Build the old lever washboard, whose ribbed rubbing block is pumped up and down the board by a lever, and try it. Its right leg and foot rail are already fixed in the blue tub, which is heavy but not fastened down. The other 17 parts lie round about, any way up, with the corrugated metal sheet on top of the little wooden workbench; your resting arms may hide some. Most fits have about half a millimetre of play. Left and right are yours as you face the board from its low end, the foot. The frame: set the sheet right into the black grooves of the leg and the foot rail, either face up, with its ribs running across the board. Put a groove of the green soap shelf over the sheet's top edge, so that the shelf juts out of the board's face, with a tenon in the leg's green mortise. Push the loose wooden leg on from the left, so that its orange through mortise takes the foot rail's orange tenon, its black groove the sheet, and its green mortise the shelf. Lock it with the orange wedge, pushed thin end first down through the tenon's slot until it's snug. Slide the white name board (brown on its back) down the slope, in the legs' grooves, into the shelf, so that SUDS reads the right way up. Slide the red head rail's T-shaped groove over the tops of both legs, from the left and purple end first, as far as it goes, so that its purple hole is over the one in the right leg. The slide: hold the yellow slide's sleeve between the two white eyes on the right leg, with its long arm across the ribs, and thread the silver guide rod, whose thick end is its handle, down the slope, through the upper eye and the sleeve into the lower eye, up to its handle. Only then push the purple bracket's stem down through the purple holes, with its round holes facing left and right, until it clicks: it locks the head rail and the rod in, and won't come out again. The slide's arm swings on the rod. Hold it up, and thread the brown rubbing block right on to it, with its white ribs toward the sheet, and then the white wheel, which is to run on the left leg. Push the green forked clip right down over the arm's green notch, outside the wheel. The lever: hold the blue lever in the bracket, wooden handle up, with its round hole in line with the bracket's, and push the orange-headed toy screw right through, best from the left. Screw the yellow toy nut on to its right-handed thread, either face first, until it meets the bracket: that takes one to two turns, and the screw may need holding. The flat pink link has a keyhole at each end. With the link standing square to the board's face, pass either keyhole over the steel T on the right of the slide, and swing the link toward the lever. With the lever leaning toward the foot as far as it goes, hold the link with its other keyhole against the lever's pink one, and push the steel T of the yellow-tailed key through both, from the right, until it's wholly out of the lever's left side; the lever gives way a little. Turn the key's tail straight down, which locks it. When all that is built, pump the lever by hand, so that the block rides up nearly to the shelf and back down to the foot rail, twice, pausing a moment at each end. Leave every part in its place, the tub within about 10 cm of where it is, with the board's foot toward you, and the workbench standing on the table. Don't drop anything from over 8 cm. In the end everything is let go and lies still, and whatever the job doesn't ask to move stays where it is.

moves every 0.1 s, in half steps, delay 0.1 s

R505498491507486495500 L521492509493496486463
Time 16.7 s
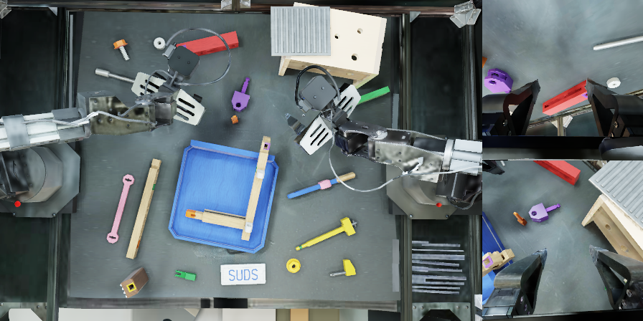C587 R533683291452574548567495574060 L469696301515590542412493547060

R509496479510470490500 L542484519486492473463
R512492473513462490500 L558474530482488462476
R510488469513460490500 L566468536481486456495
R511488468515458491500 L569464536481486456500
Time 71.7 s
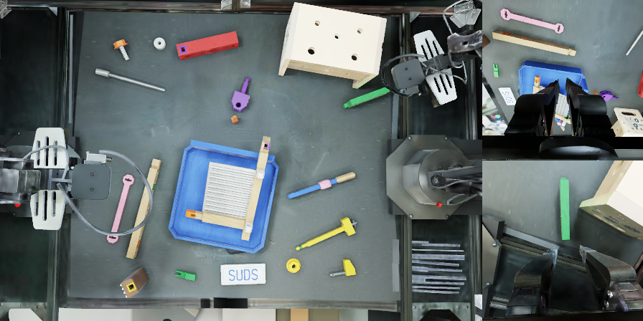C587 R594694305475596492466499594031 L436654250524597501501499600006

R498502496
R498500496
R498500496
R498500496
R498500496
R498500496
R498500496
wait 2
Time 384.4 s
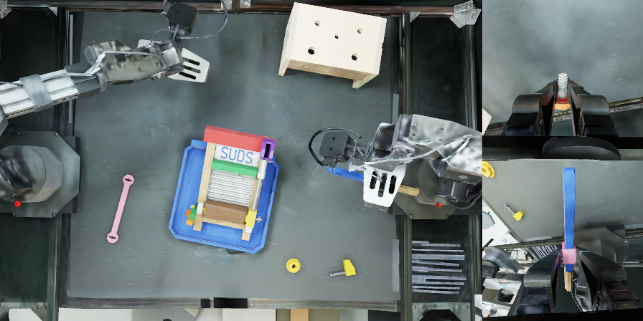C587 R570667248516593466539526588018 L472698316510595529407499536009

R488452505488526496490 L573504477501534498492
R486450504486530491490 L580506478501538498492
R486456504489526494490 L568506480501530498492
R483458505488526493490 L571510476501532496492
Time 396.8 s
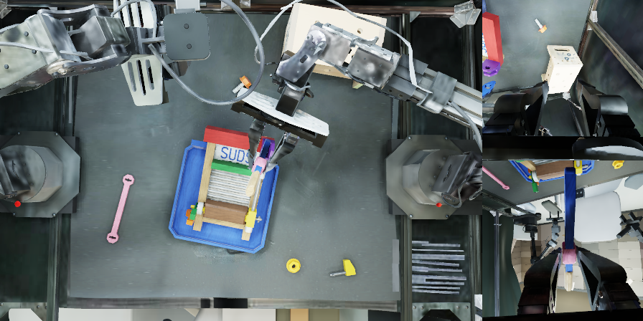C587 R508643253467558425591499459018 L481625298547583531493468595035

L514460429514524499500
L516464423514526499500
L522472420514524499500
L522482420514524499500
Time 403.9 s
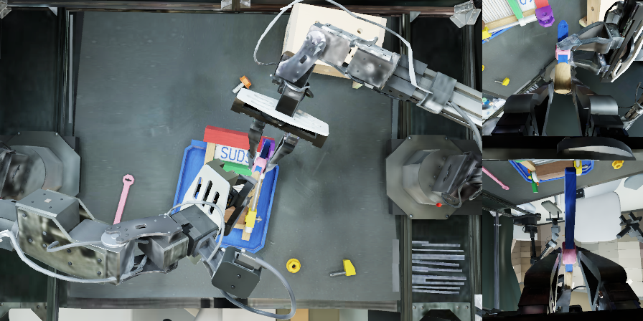C587 R508643252468558425591499459018 L506629246565571527532442575022

R501500498499500502508
hold
R502504501
R502504501
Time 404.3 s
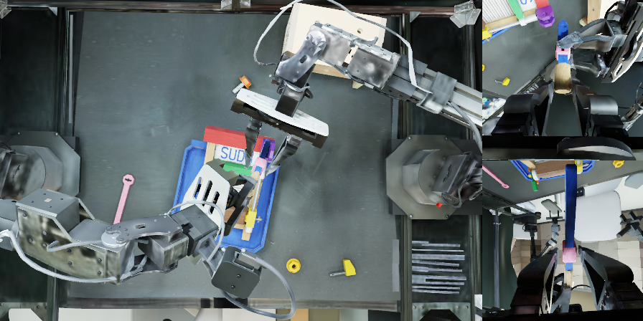C587 R508643252467557425591499460027 L506629246565571527532443575022

R503504500
hold
hold
hold
hold
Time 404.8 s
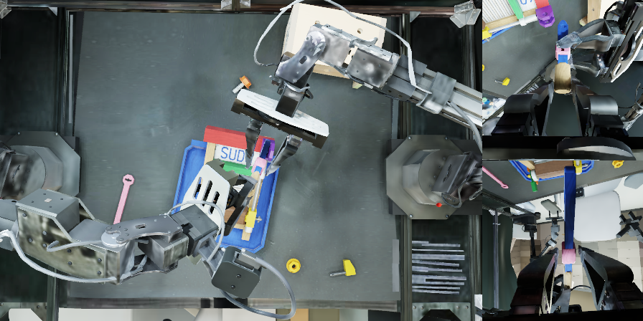C587 R508643252468557425592499460027 L506629246565571527532442575022

hold
R512480530
R523458557502500501500
R520454570509496508514
R511464569515492513514
R498490547523486519508
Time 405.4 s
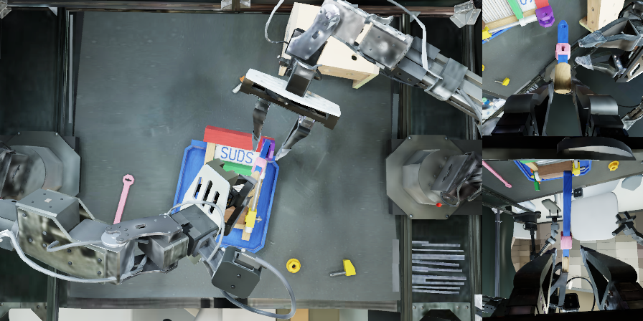C587 R512637262467559426592504462040 L506629246565571527532442575022

R489506535528480523500
R482516532531478525500
R480520530533478527500
R480522530534476525500
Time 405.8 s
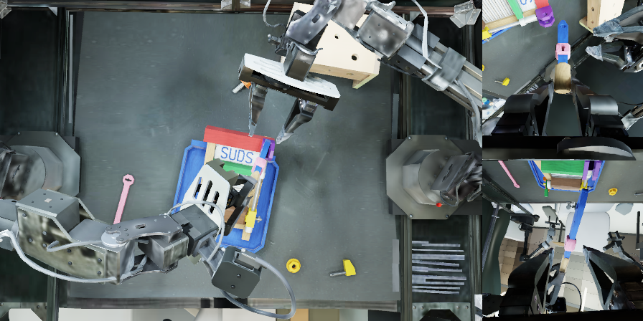C587 R510639267467566432594523477040 L506629246565571527532442575022

R480524528534474525500
R481524526532472524500
R481524526534472522500
R480524528532472521500
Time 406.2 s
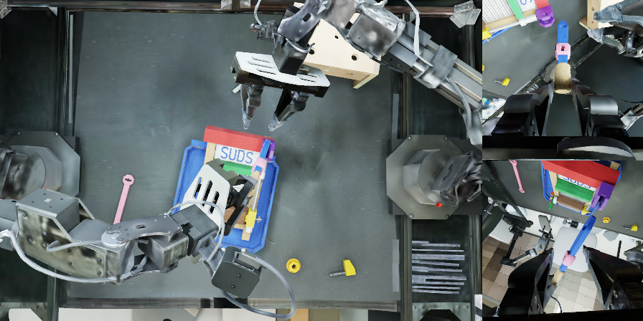C587 R508644272468574440592539498040 L506629246565571527532442575022

R480526528532470521500
R482528529533470519500
R483528530533470519500
R484526529533468517500
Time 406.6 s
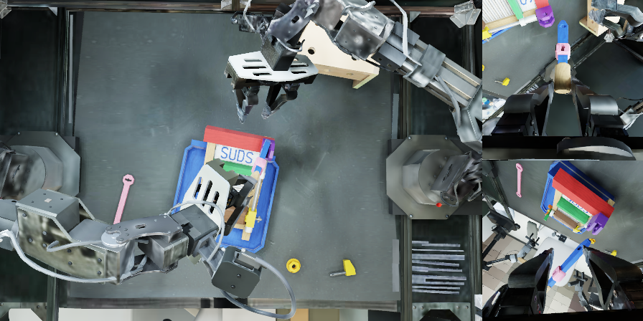C587 R506650277469580449585548523040 L506629246565571527532442575022

R485528531533466517500
R485530531531466515500
R486530533531466515500
R487530531531464513500
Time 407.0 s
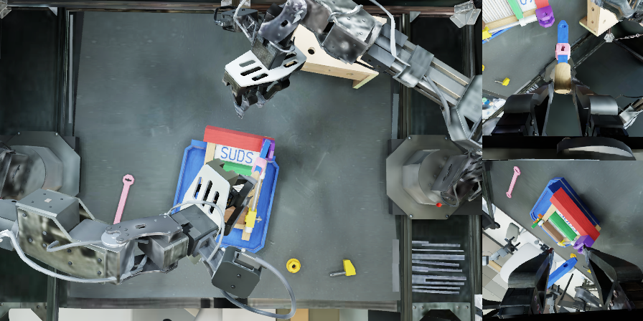C587 R505656282472586457573548549040 L506629246565571527532442575022

R487528531531462513500
R487530531530462511500
R489530532529462508500
R490532531528462507500
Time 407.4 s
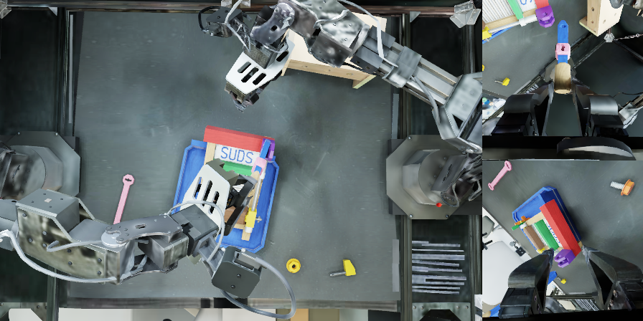C587 R505662287476591466556542572040 L506629246565571527532442575022

R492532529528460507500
R490532531526460506500
R492534529527460504500
R493534531526460503500
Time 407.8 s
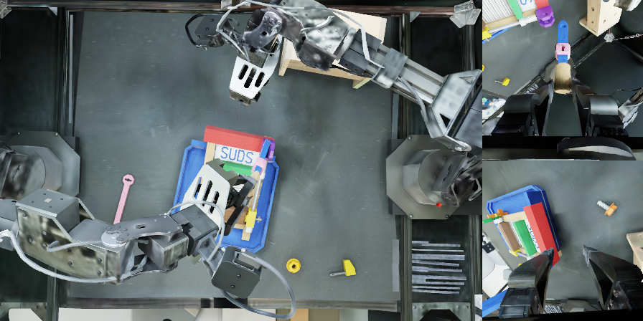C587 R505669292481595474534531589040 L506629246565571527532442575022

R493536531524458502500
R496538530523458501500
R497538532523458501500
R497538529523458498500
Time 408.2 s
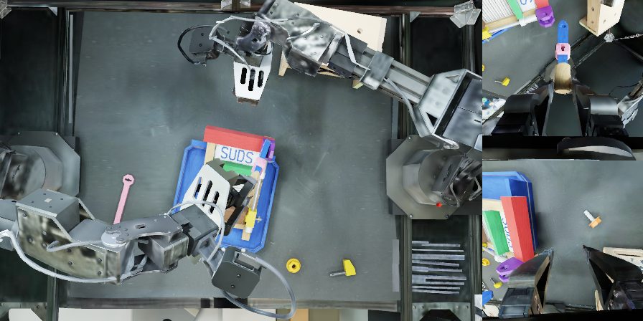C587 R505676298486597482509519598040 L506629246565571527532442575022

R501540527519458495500
R503542525518458494500
R503542525518456494500
R501544527518456491500
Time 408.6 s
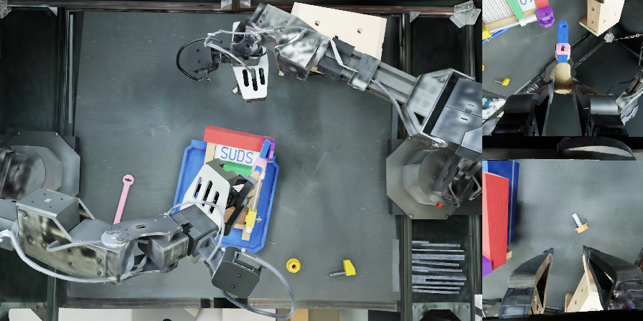C587 R506683303492599490483508598040 L506629246565571527532442575022

R503544525518456491500
R502540523515460491500
R499534520514464493500
R500530516511472493500
